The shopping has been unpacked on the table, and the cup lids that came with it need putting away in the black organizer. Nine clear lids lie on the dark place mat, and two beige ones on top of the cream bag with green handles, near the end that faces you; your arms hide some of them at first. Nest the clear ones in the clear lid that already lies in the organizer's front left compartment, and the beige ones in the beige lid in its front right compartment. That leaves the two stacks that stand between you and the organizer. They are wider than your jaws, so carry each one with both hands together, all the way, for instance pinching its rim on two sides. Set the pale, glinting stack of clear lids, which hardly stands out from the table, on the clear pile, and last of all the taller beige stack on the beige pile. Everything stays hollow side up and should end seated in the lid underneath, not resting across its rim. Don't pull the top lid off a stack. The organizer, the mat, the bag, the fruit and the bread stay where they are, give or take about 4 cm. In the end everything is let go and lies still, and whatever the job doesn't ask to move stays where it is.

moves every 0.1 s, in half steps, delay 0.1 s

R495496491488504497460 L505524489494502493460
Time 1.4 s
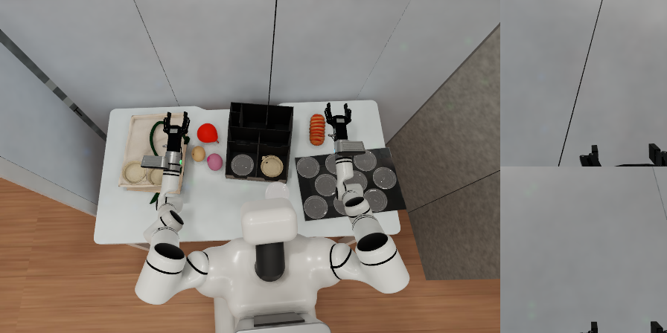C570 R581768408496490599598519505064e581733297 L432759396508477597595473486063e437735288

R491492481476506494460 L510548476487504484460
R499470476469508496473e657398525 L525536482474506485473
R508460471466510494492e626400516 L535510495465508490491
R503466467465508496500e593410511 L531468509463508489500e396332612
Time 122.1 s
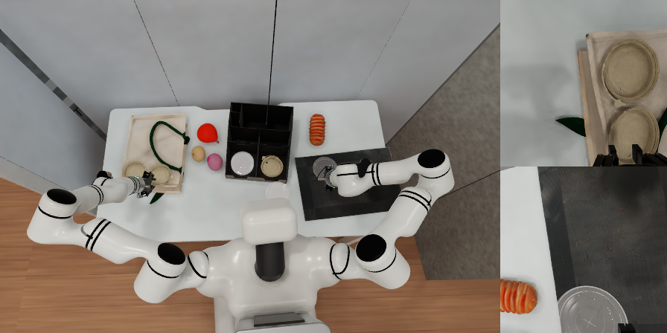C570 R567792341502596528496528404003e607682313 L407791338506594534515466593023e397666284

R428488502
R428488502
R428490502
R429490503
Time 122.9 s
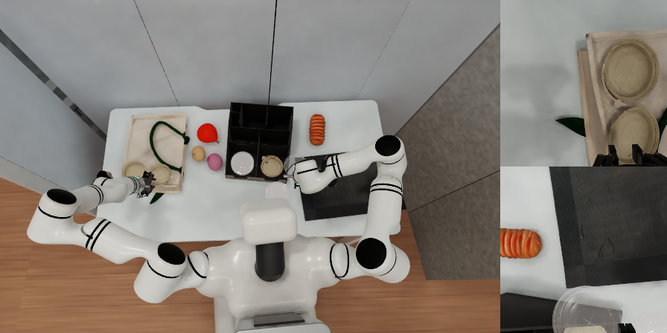C570 R537788342501596528497528404003e582685324 L407791338506594534515466593023e397666284

R429494504e440518507
R432498502
R429498503
R428498506
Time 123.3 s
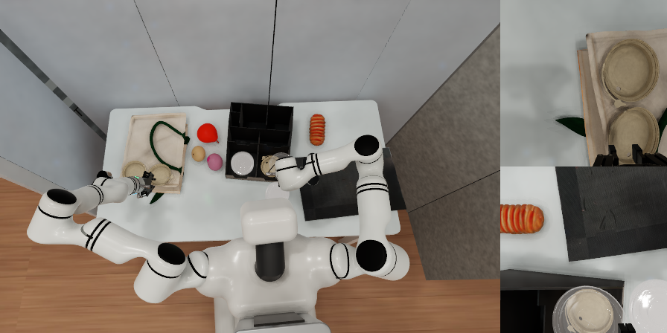C570 R525787344501596528497528404003e571687325 L407791338506594534515466593023e397666284

R430500507
R430500507
R430502505
R429502504
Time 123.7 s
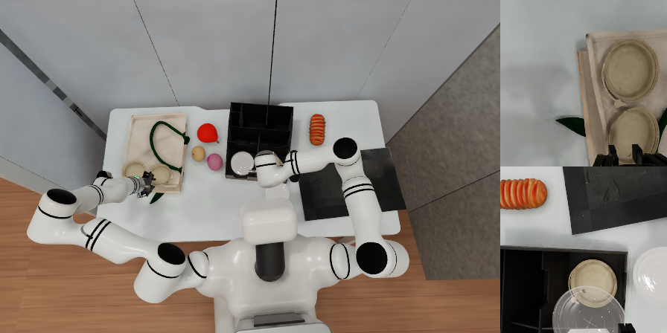C570 R511787346501596528497528404003e559688324 L407791338506594534515466593023e397666284

R431500503
R457500499
R465502500
R464500504
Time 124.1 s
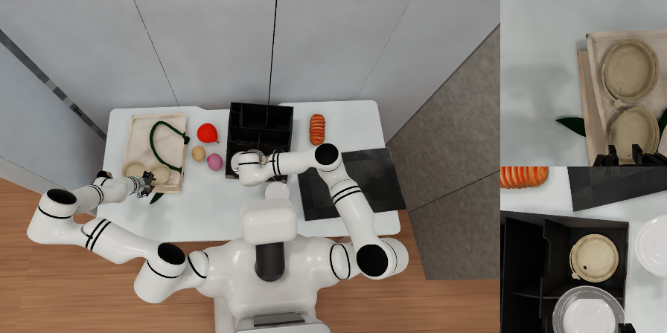C570 R500787347501596528497528404003e548690321 L407791338506594534515466593023e397666284

R460500503
R468500499
R474500500
R478500501
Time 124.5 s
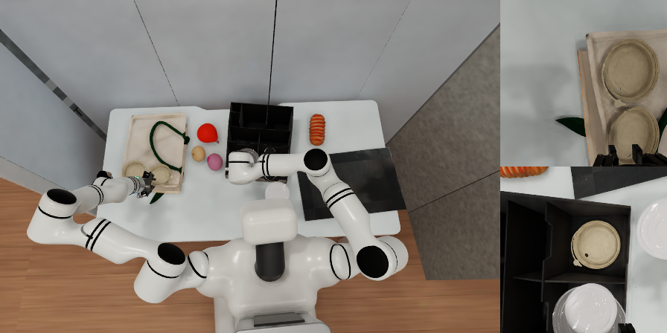C570 R494787348501596528497528404003e541691318 L407791338506594534515466593023e397666284

R482500501
R483500499
R483500499
R482500501
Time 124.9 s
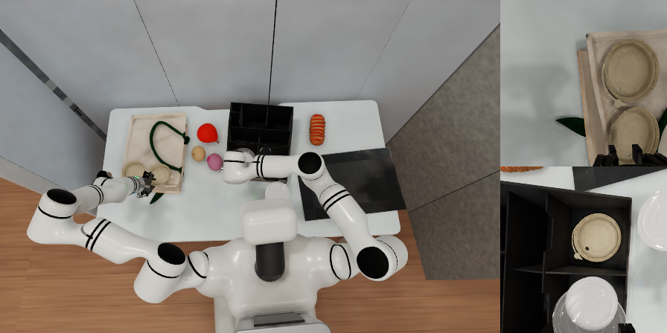C570 R491787349501596528497528404003e538691316 L407791338506594534515466593023e397666284

R487500501
R492498499
R496498498
hold
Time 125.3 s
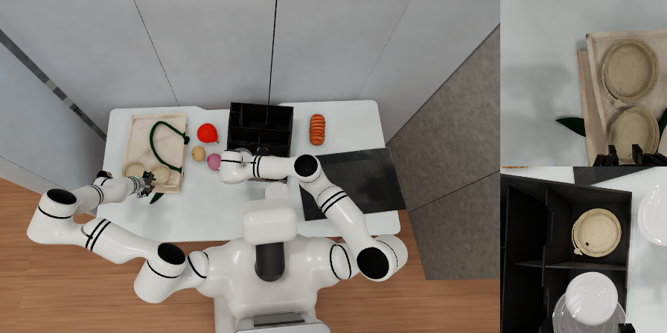C570 R489787349501596528497528404003e536691315 L407791338506594534515466593023e397667284

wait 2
Le488512482
Le475528461
L492506488e471540451
L489508485e472548447
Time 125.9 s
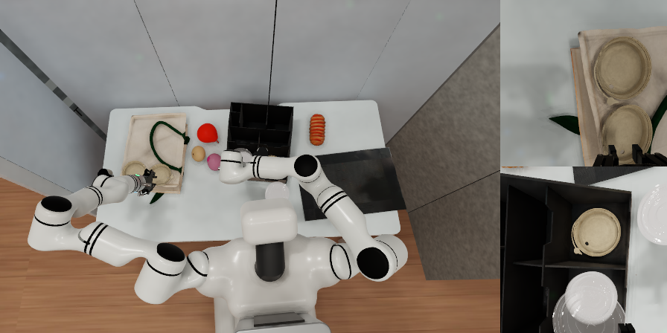C570 R489787349501596528497528404003e536691315 L408790341507593535516464592023e394670280

L483510478495494502500e474554443
L472516469493494506500e480554446
L467516466493494506500
L468508478495494507500
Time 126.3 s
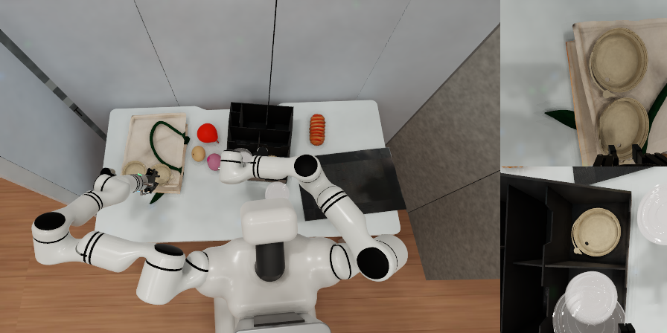C570 R489787349501596528497528404003e536691315 L410791340508593535516464592023e391677274

L478498495498496504500
L487498499
L493494506
L496490514
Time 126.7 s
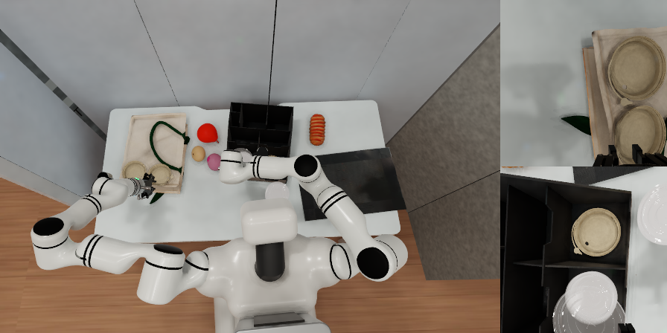C570 R489787349501596528497528404003e536691315 L407792337506594532515467593023e390679271

L501492509
L499496506
L500496504
hold
